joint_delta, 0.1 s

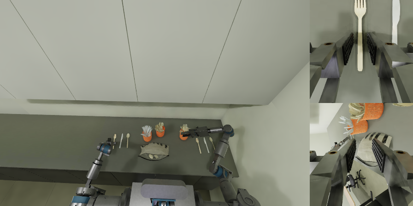R joints 145 -83 -60 -58 41 119 7, 547 -194 231, 11 84 -53, -12 -52 -85, 29. L joints -93 -74 102 -113 -5 84 -22, 540 481 25, 50 5 -86, 10 -99 0, 24. Camera -41 18 1283, 67 4 -74, 5 -100 -1

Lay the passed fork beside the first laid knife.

R500500500500500500500502 L500500500500500500500502
